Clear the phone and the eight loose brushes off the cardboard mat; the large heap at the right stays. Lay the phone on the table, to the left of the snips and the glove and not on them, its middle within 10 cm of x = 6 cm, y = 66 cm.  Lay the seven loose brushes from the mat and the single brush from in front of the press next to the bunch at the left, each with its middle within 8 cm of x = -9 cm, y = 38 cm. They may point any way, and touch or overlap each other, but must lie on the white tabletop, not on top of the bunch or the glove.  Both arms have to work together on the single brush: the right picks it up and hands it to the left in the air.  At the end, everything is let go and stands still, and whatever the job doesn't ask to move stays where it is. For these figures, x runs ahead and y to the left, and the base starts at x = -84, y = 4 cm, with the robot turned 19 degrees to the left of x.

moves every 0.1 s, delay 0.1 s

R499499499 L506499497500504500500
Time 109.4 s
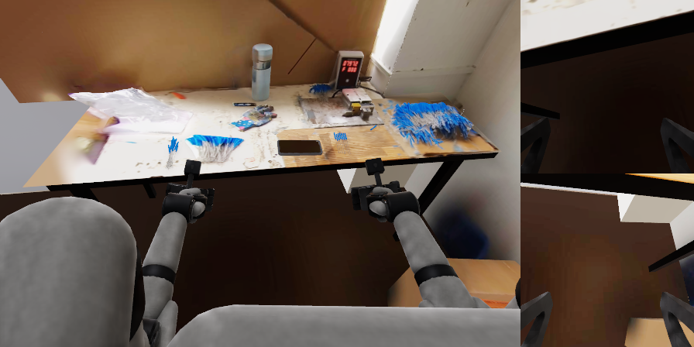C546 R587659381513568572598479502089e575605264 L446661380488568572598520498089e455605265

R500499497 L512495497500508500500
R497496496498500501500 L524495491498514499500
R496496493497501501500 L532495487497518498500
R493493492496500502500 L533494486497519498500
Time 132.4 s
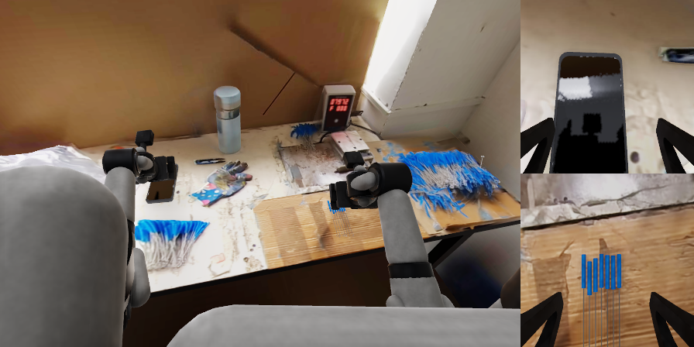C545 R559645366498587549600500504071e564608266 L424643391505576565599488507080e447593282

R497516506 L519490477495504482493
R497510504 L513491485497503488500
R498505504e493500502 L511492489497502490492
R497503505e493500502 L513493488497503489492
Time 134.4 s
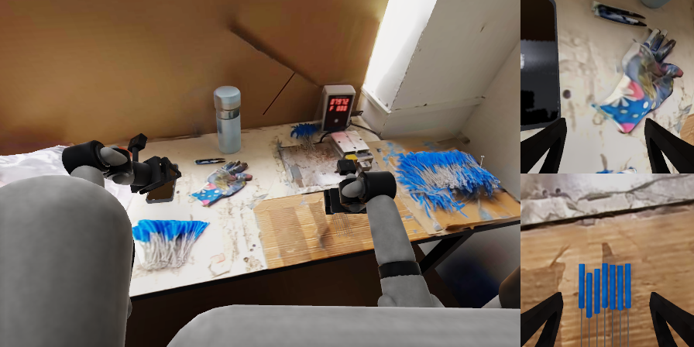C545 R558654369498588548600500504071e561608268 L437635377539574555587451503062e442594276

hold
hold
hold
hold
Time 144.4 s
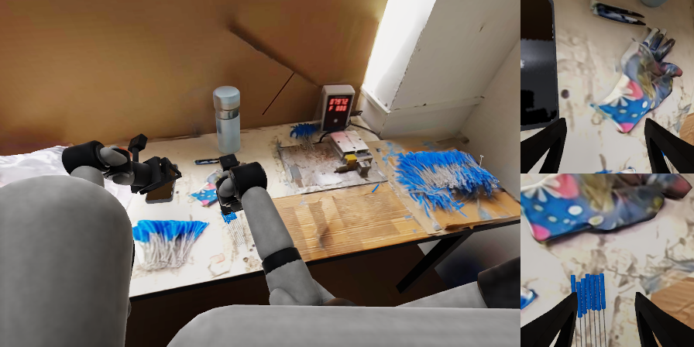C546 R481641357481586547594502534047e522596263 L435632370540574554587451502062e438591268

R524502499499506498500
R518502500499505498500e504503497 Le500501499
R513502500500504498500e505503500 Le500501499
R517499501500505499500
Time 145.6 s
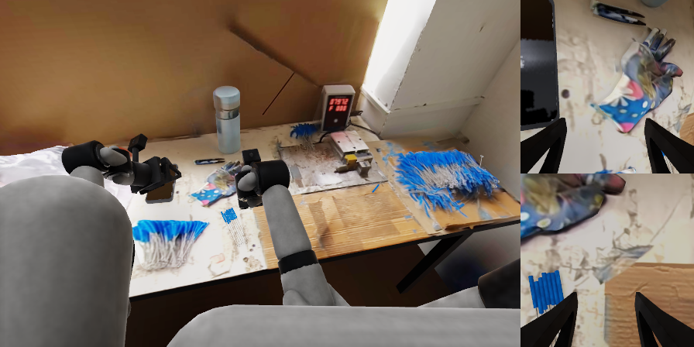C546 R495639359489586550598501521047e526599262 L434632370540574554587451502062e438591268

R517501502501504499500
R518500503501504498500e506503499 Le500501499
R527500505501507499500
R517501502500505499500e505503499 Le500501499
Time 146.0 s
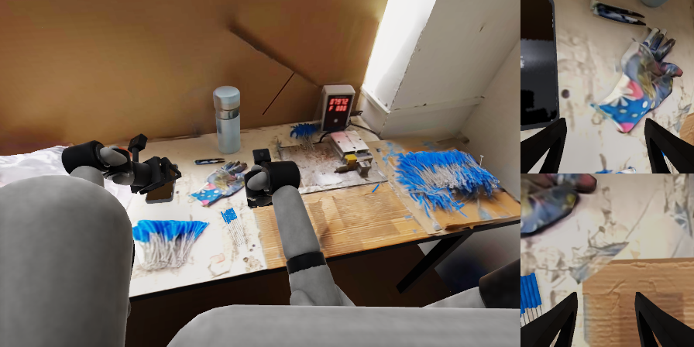C546 R500640359491586551599500516047e528600261 L434632370540574554587451502062e438591268

R513500502501504499500
R503500500500500499496e504501501 Le500501499
R517501503501504499500
R517500503501505499500e506502500 Le500501499
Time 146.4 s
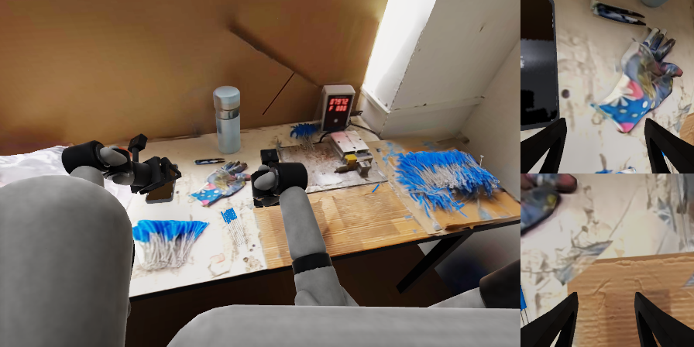C546 R505640360494586551599500511045e529601261 L434632370540574554587451502062e438591268

R527501505501507499500
R517502502500504499500
R511500502501503499500
hold
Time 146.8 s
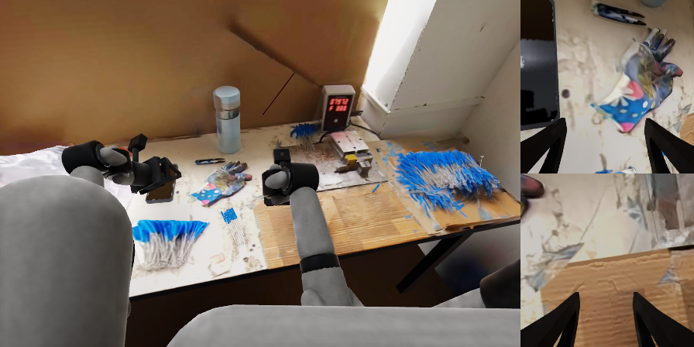C545 R514644369497585552600500506043e534604269 L437635377540574555587451503062e442594276

R501498501
R502498501
R502498500
hold
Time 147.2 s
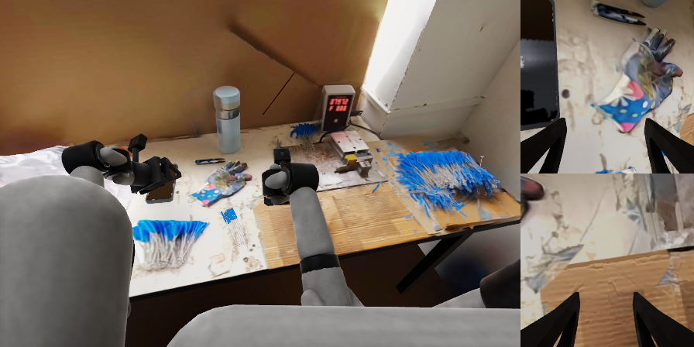C545 R514644370497585552600500505043e534604269 L437635377540574555587451503062e442594276

hold
hold
hold
R509501503499503500500
R518501507500506500500
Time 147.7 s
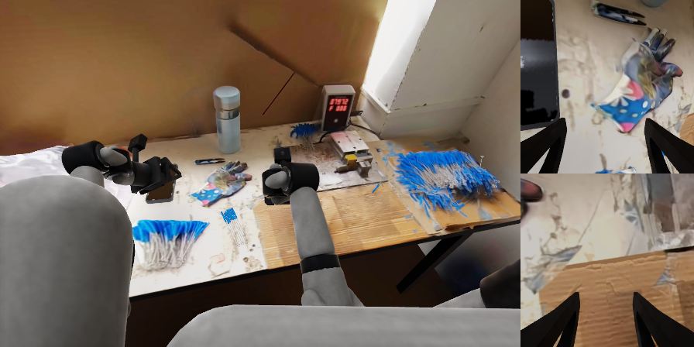C545 R515643370498585553600499505043e534604269 L437635377540574555587451503062e442594276

R529503510500509500500
R534501513500511500500
R536499516501512500500e486492508
R520498511501507500500e484493505
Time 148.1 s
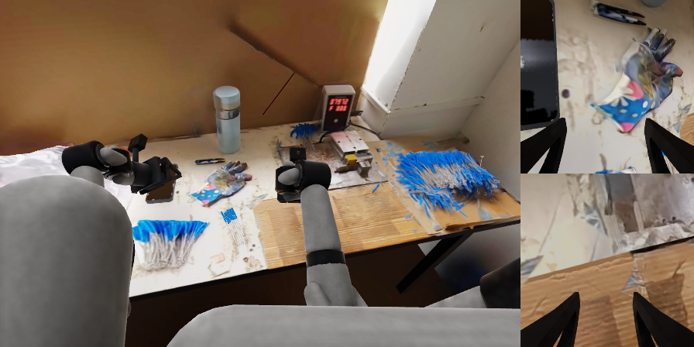C545 R527645373506585552600498492043e533603271 L437635377540574555587451503062e442594276

R515500508501506503500
R526504507500509502500
R537505510500512501500
R522501508500507501500e489492509
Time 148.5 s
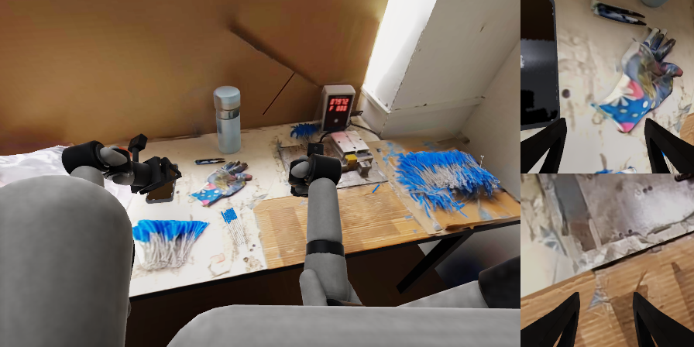C545 R538645376512585551598499480043e529601274 L437635377540574555587451503062e442594276

R519498508501506501500e488491509
R524500507501508502500
R537504505500511501500
R523503503500507501500
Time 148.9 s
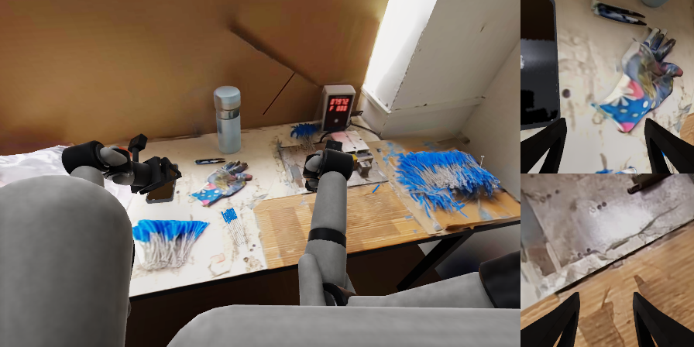C545 R550645379518585550595499468043e527598277 L437635377540574555587451503062e442594276

R520500506500507501495
R526501507500509501495
R537501506501511500495
R521500505501507500500
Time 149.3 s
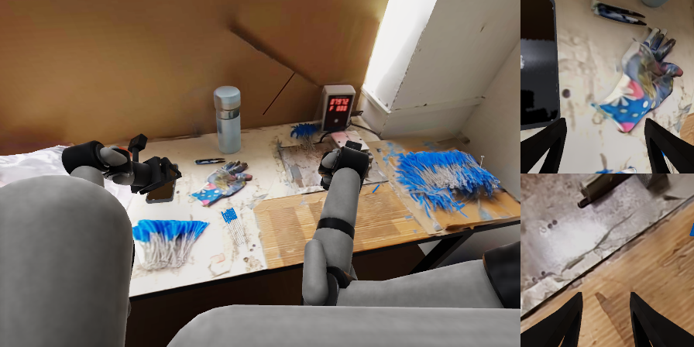C545 R562646380524585547590499456038e527595282 L437635377540574555587451503062e442594276

R520501505500507501495
R526502507500509502500
R536500507501511500500
R521499506501506500500
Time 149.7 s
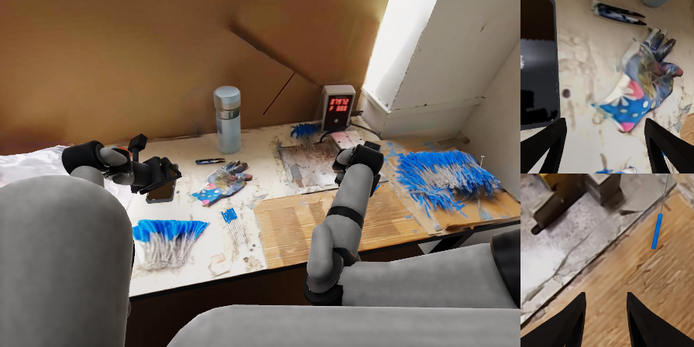C545 R574647381529585544583500445033e529592287 L437635377540574555587451503062e442594276

R520500507501506501500
R526504506500508501500
R530502505500509499500
R520499507501506500500e507485515
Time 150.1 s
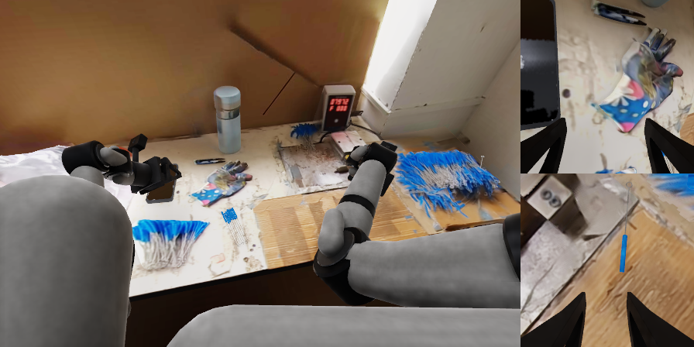C545 R584648383534585541577500436033e533587293 L437635377540574555587451503062e442594276

R512503508501503500500e507486513
R508507508
R504509507500500501500
R507507504
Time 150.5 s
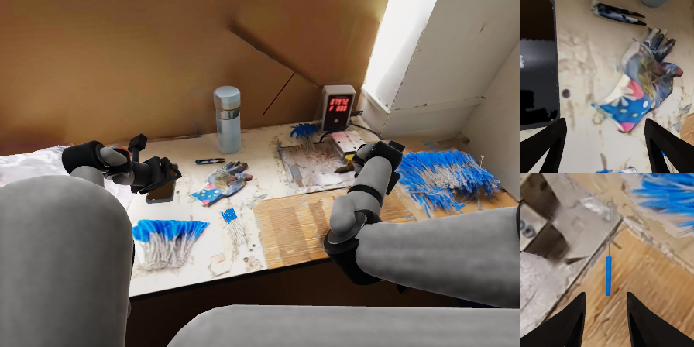C545 R589650385536585540574500433033e537583298 L437635377540574555587451503062e442594276

R508506502
R504505502500501501500e503489508
R503506502e502487509
R499504506
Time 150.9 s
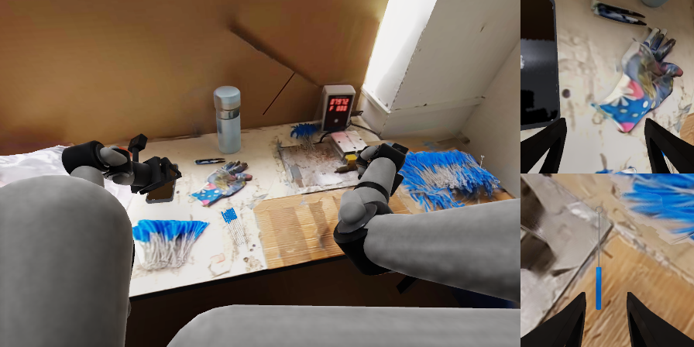C545 R594652385538585538572499430033e540581300 L437635377540574555587451503062e442594276

R496505508
R499504505
R502503500
Re499496502
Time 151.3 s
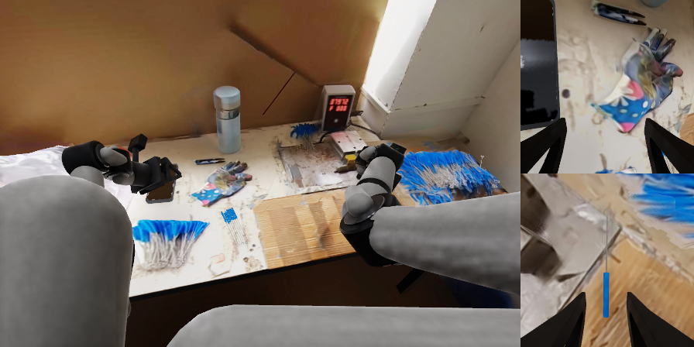C545 R593653387536585539573500432033e542579302 L437635377540574555587451503062e442594276

R499502500e498495502
R497502501
R494502502
R497501501
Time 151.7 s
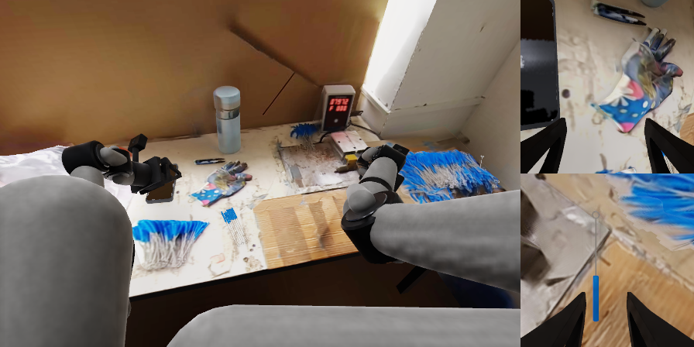C545 R594654387537585538572500431033e542578302 L437635377540574555587451503062e442594276

R498500501
hold
hold
hold
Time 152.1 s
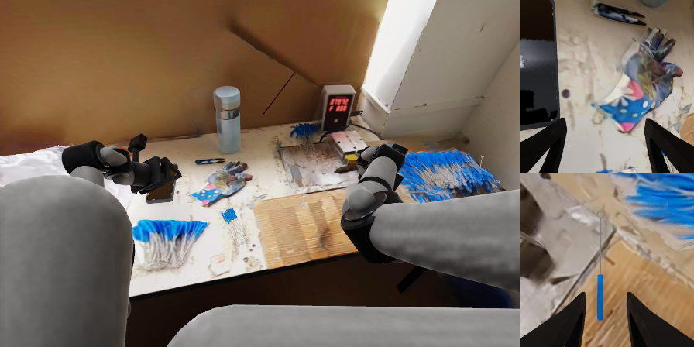C545 R594654387537585539573500431033e542578302 L437635377540574555587451503062e442594276

hold
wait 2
R500504502
R500506504
R502507504
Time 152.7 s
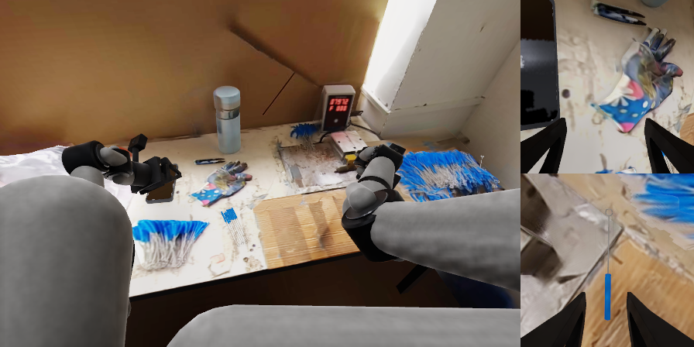C545 R591655388535585540573501432033e543577303 L437635377540574555587451503062e442594276

R510504502
R509501501500501498495
R507500499500501498495e504494503
R504500498499501499492e501494503
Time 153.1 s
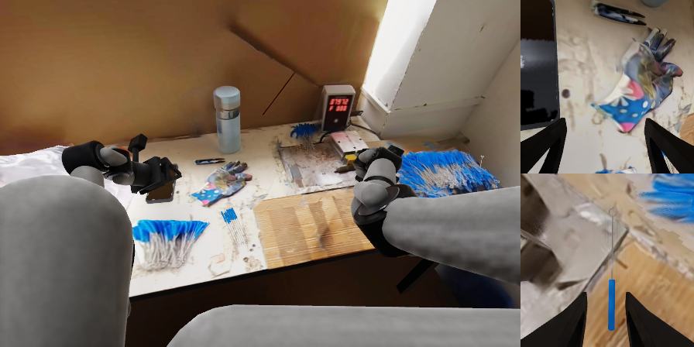C545 R593657389536585539573501432030e547576304 L437635377540574555587451503062e442594276

R501499500500500500492
R500499500500500500492
R501500500500500500492
R502500499499500500492
